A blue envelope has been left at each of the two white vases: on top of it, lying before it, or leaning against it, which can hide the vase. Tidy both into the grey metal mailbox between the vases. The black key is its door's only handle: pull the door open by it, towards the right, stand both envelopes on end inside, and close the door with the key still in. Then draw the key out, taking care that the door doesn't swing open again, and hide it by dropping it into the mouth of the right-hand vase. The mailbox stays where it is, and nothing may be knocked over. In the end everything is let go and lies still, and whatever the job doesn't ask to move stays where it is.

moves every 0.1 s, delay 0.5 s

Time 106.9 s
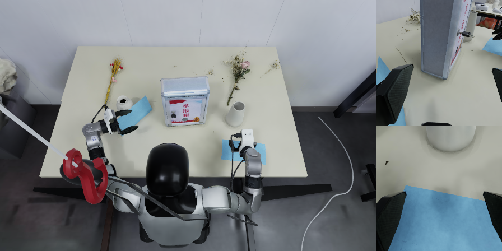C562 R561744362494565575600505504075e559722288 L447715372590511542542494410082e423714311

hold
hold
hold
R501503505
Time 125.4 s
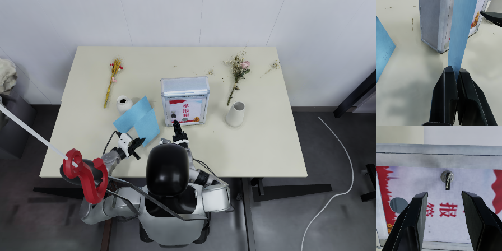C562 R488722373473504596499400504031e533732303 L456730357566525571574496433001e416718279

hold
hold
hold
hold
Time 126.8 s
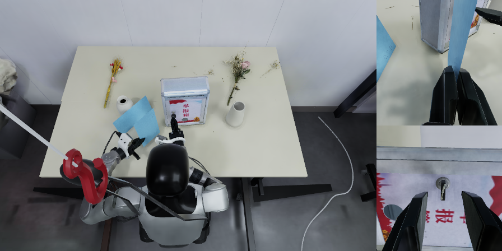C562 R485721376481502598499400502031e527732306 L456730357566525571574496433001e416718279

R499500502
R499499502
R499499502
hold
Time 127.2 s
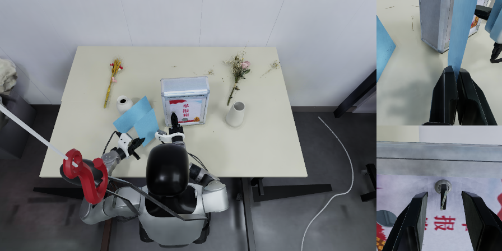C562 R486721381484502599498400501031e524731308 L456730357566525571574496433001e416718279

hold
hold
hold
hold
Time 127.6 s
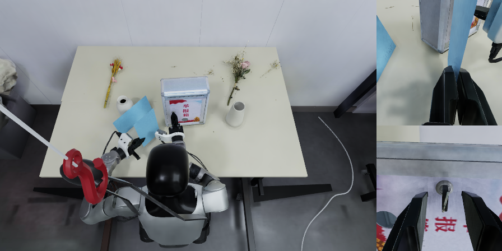C562 R486721382484502599498400502031e524731309 L456730357566525571574496433001e416718279

R500500500500500500468
R500500500500500500468
R500500500500500500482
hold
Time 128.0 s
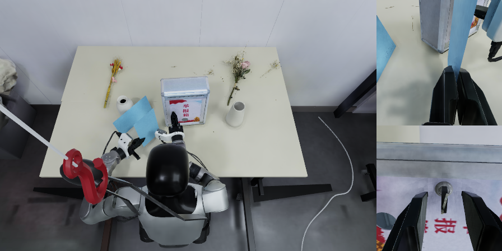C562 R486721382483502599499400502031e524730309 L456730357566525571574496433001e416718279

hold
hold
R500501499
R500501498500499500496
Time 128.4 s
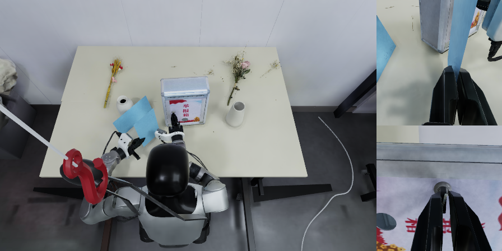C562 R486721382483502599499400501005e524731309 L456730357566525571574496433001e416718279

R501501493500494500496
R502501488500489500496
R503500481500484501496
R505501478499481501496
R507500476499479501496
R508500476499478502496
R509500477498479503496 L507500502
R511500478498479503496 L513501503
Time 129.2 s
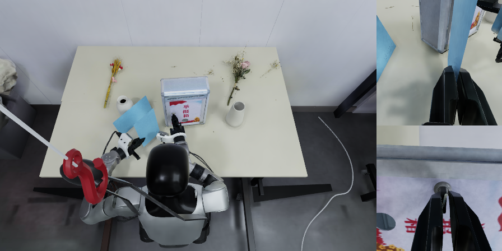C562 R486721380475501597498400501005e530731307 L456730357566525571574496433001e416718279

R514501480498479502496 L530502507500498500499
R514500480498479502496 L542504509500496500499
R517500482498479502496 L552505511500495501499
R518500482498479502496 L554507510499495501499
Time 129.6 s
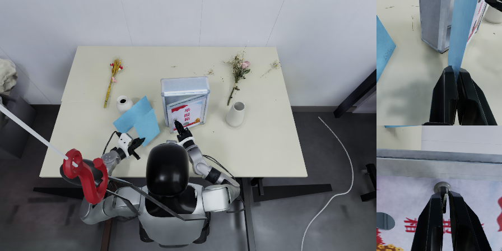C562 R489721372452501588497400499005e545728303 L456730357566525571574496433001e416719280

R520500484497479502496 L554509510498495502499
R521500485497479502496 L553508510499495502499
R523500486498479502496 L541508506499497503499
R525501487498480502496 L531507503499498503499
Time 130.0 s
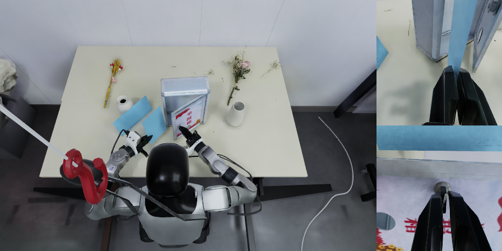C562 R494721365431501573497400499005e558720299 L466729360563524574577495436001e420723285

R526501489498480501496 L515505502
R527500491498480501496 L509501500
R528500492498481501496 L504499500
R528501493497482501496 L505498499
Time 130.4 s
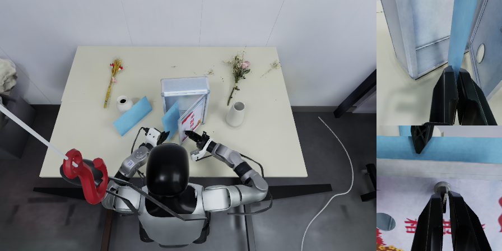C562 R500721360415502552498400500005e564710299 L484730365558524578581494442001e429730295

R524500495497487501496 L505498499
R520501497496491500496 L505497499
R514501498497497500496 L504497500
R508500500 L503497500
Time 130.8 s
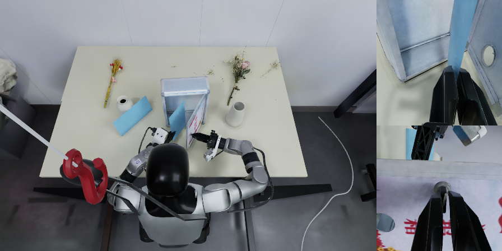C562 R507721356404502528498400499005e563706306 L489732366556527579582495444001e433731298

R506500500 L502498500
R505499501
R505499501
R505499501
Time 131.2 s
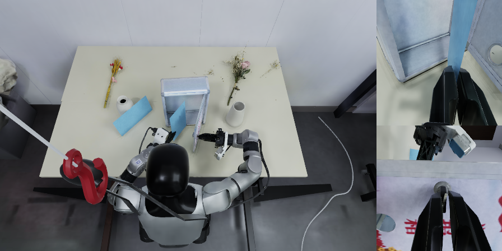C562 R513721354401501510499400500005e558703315 L489732366556527579582496443001e434731298

R504499501
R502499502
R502499502
R501499501
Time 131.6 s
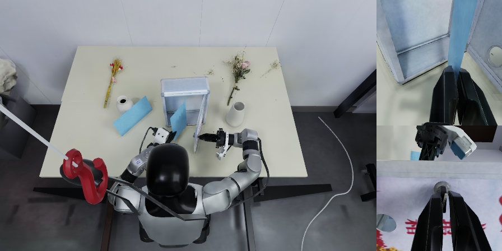C562 R513721354400502509498400500005e558702316 L490732366556526579582496443001e434732298

hold
hold
hold
hold
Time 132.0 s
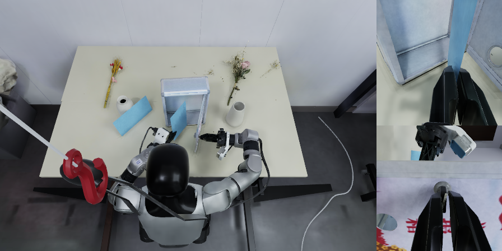C562 R514721354401502510499400501005e558702315 L490732366556526579582496443001e434732298

L506500508
L513500517
L522502529
L526506535499499500499
L526507536
L523508535
L519509530
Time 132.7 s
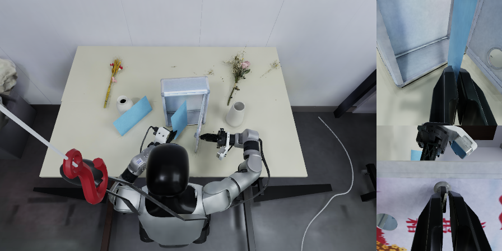C562 R514721354401502511499400501005e558702315 L491731368557525579582496442001e436731300

L516511525
L508511516
L505509509
L502504504
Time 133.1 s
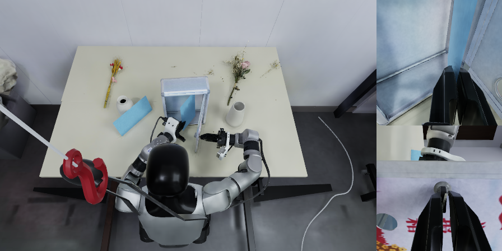C562 R514721354401502511498400501005e558702315 L501731380556524579582496443001e444730310

L502500502
L502497501
L502497501
L502497501
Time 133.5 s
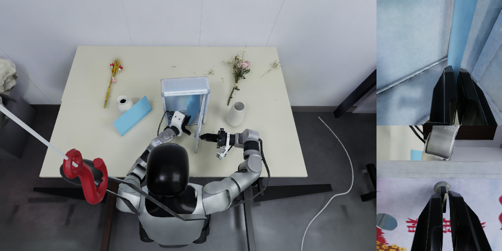C562 R514721354401502511498400501005e558702315 L506734387556526579582496444001e451727316

L502497500
L501498500
hold
hold
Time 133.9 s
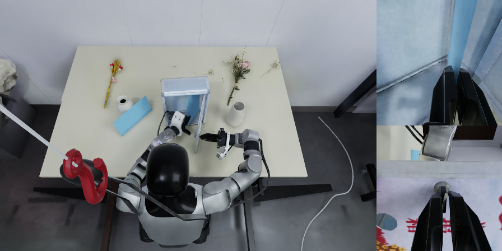C562 R514721354401502511498400501005e558702315 L506735388555526579583496444001e451727316

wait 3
L500500500500500500527
L500500500500500500527
L500500500500500500518
hold
hold
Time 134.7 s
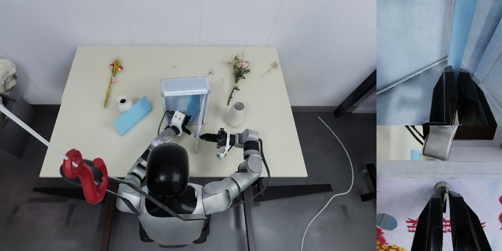C562 R514721354401502511499400501005e558702315 L506735388556526579582496443001e451727316

hold
hold
L499500501500499501500
L498500501500498501500
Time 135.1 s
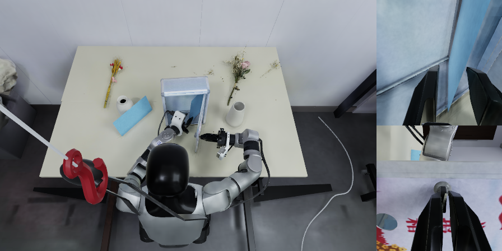C562 R514721354401502511499400501005e558702315 L506735388556526579582496443027e451727316

L492500505500490502500
L486501508501483503500
L479502512500476503500
L474504515499473503500
L478503508499479502500
L479505501499486502500
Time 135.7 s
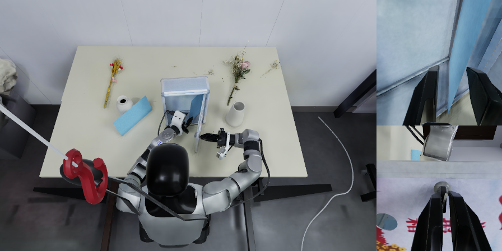C562 R514721354401502511499400501005e558702315 L506734389554526580583497445027e452727316

L482501481500495501500
L483500464499501501500
L485497457498509503500
L491496456496514505500
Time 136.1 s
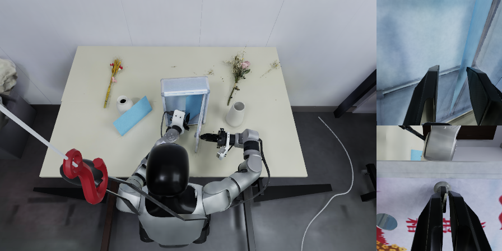C562 R514721354401502511499400501005e558702315 L501733392531526591595499468027e455728315

L489500466490519510500
L487503474484522515500
L475507484479521520500
L465509486476518523500
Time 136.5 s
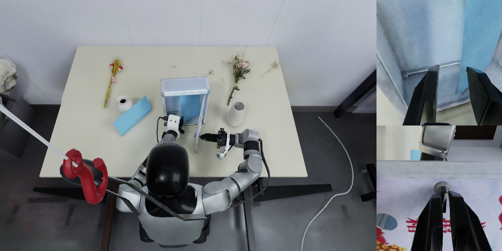C562 R514721354401502511499400501005e558702315 L492734386524527593597501475027e452731310

L455506494475512524500
L449503500474508524500
L444498505474503521500
L444496505474500518500
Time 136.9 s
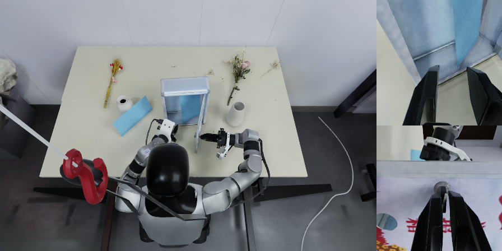C562 R514721354401502511499400501005e558702315 L487732376538541583588511454027e441728310

L442495505474497518500e489429507
L441495506476496519500e501435505
L436497508479492520500
L431500510481488522500
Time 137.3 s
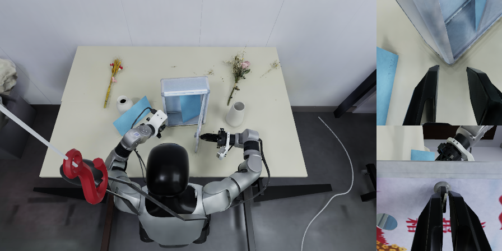C562 R514721354401502511499400501005e558702315 L473730376534570563574522436027e432710321

L430503510483485523500
L431506508484484525500
L447504503488487520500
L456498501494489515500
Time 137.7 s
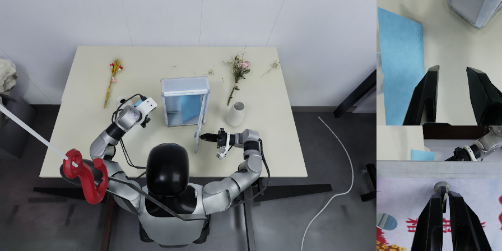C562 R514721354401502511499400501005e558702315 L455724378516590541567521429027e429686325

L472495499498492508500
L483496500500494504500
L489497500501496502500
L491497500501496501500
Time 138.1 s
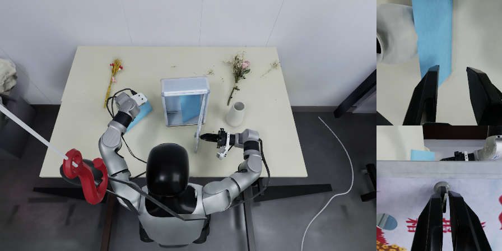C562 R514721354401502511499400501005e558702315 L437727380488597520568523431027e439679330

L491498499501496501500
L491498500501496501500
L494499500
L495499500
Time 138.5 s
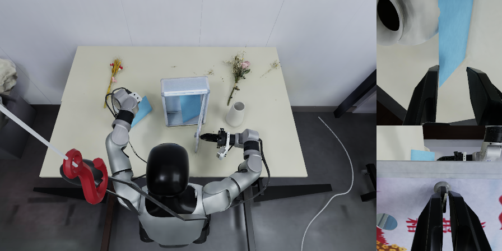C562 R514721354401502511499400501005e558702315 L430726380478596515570526433027e443681332

L498500499
hold
hold
hold
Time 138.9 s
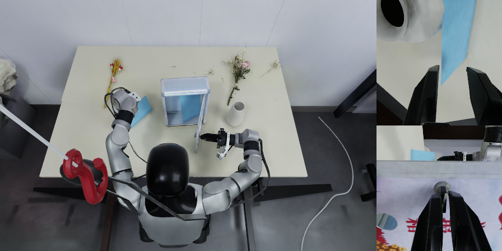C562 R514721354401502511499400501005e558702315 L429726380477596515571527435027e443681332

hold
L499506501500500500517
L499512503500499500517
L498519505501499500509
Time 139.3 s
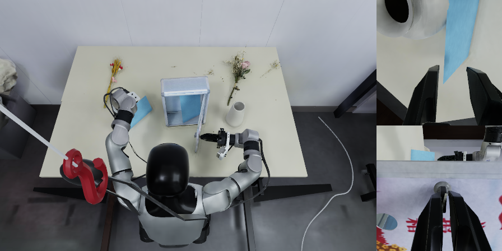C562 R514721354401502511499400501005e558702315 L428726380477596515571527435027e443681332

L497523506
L496521505
L498517505
L499508504
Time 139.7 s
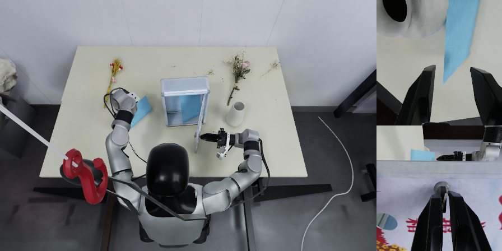C562 R514721354401502511499400501005e558702315 L428727380476596514571527436039e443682332

L499502502
hold
hold
hold
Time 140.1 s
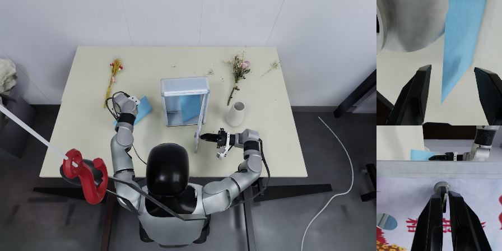C562 R514721354401502511499400501005e558702315 L427735381475596514571528436044e446687333

L506499497500500499460
L510499493500500499460
L520499486500501499471
L528501482500502500488
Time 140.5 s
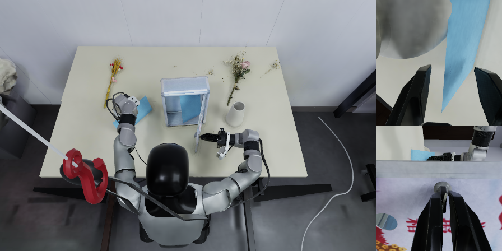C562 R514721354401502511499400501005e558702315 L426736382476596515572528436044e447689333

L527501483
L525500486
L516499493
L510499497
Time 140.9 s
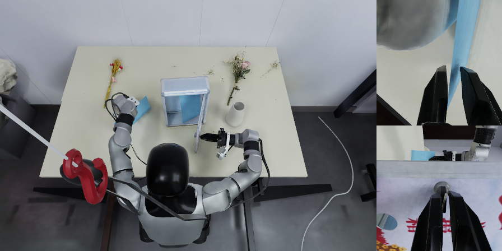C562 R514721354401502511499400501005e558702315 L427736380476596515572528437007e443687332

L508492497
L510486495
L504478492505505492499
L497475490509509486499
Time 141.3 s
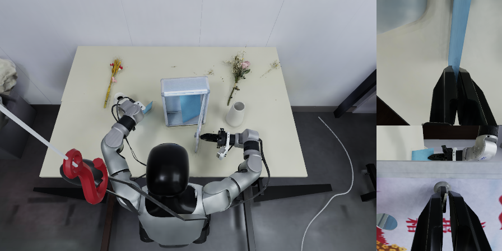C562 R514721354401502511499400501005e558702315 L433736375474595515571529436001e438684330

L499474489515513478499
L508477489519516474499
L515482490523514471499
L526483494526515470499
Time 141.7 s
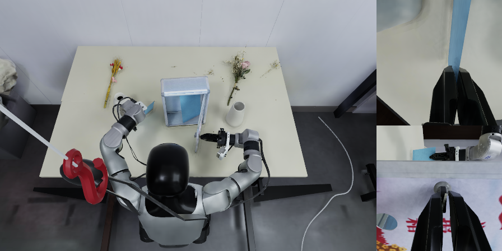C562 R514721354401502511499400501005e558702315 L434733373476596515572528436001e436682328

L529488495528514470499
L529488496530514470499
L534485493532519472499
L533481489534520474499
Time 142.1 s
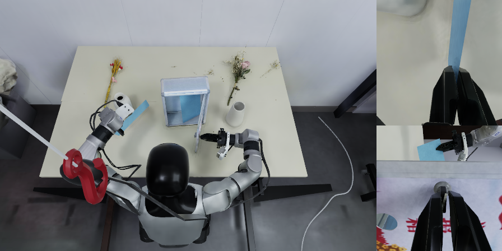C562 R514721354401502511499400501005e558702315 L428728367499595531573521436001e419680314

L541486492531518477499
L551493497528517477499
L558500502524512476499
L557505503522507476499
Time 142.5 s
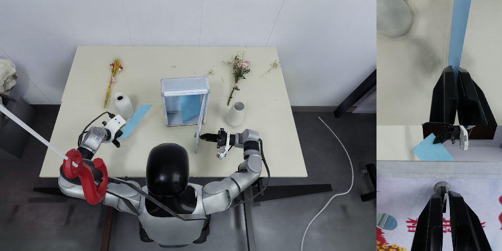C562 R514721354401502511499400501005e558702315 L432730362532579552571516431001e410682296

L558507501517500475499
L555506500513494475499
L555507498504489477499
L554508498498485480499
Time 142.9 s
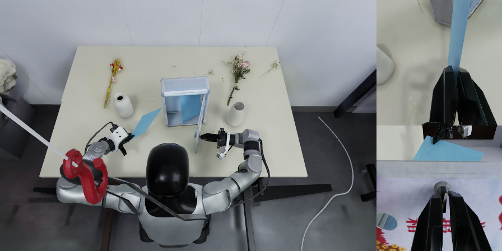C562 R514721354401502511499400501005e558702315 L447729359563545563562521424001e410684292

L550506505495485485499
L548504511494486488499
L531500518497490494499
L518498520499495497499
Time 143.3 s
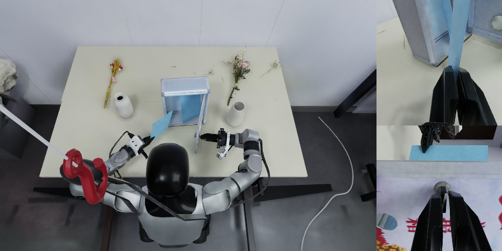C562 R514721354401502511499400501005e558702315 L468734360571513570568515428001e412702300

L505497515
L502496507
L500494502
L502493501
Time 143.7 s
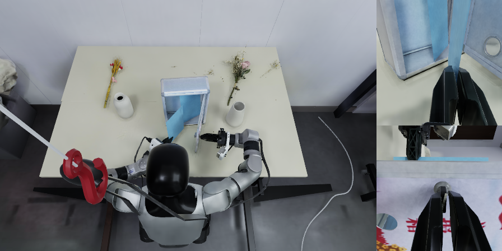C562 R514721354401502511499400501005e558702315 L487737362560505580580497440001e421716306

L502493500
L502493500
L501494500
L500497500
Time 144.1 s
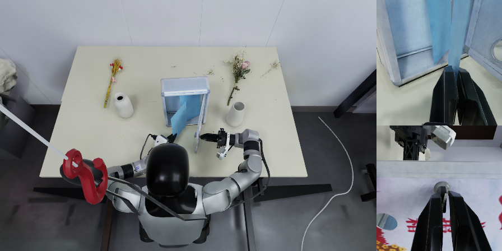C562 R514721354401502511499400501005e558702315 L490738366558506582582498442001e425719309

hold
hold
hold
L507501507
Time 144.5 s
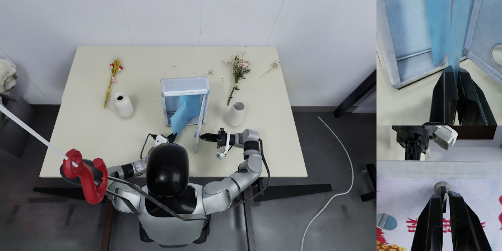C562 R514721354401502511499400501005e558702315 L490736367558504582582497442001e425719309

L513501515
L520503527500500502499
L524503535
L523503537
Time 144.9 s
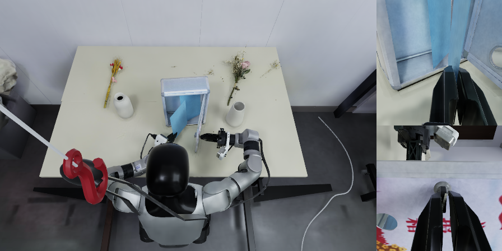C562 R514721354401502511499400501005e558702315 L490736367558504582582496443001e425719309

L522503536
L515505533
L514506529
L506507521
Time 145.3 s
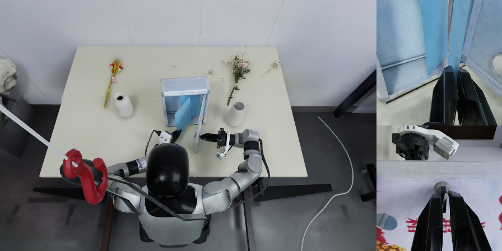C562 R514721354401502511499400501005e558702315 L497736372559504581581495441001e431721312

L502505514
L499502507
L500498504
L502495502
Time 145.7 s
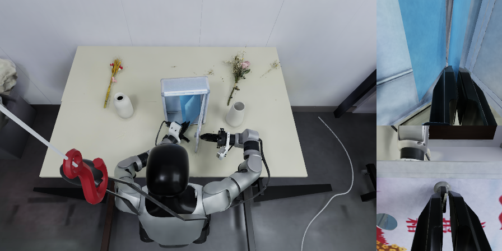C562 R514721354401502511499400501005e558702315 L505738383559505581581496441001e442722319

L502495502
L502495501
L502495501
L502497501
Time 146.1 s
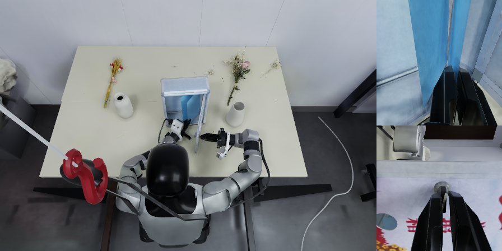C562 R514721354401502511499400501005e558702315 L506741387558506582582496443001e448723320

L501498500
L500500500
hold
hold
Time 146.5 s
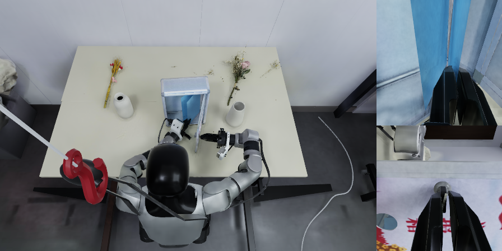C562 R514721354401502511499400501005e558702315 L506740387558505582582496442001e448723320

hold
L500500500499500500527
L500500501499499500527
L501500500499500500518
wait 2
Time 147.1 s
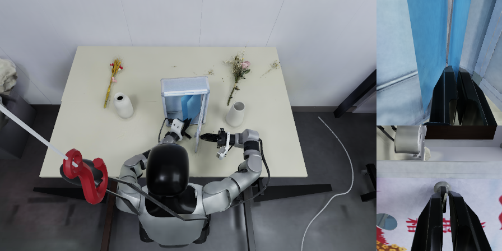C562 R514721354401502511499400501005e558702315 L507739387558505581581497442001e448722320

hold
hold
L499499501500499500500
L498499501499498501500
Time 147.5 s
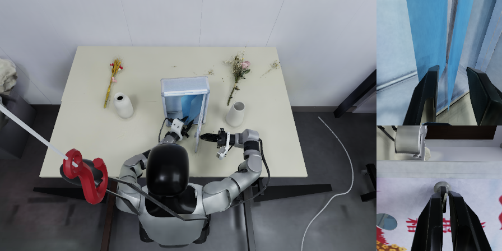C562 R514721354401502511499400501005e558702315 L507739387558505581582497442027e448722320

L495496504495493505500
L491494507490489508500
L487493510487483509500
L484494512486479509500
L482496512490479506500
L482498511494481503500
L483498498498488501500
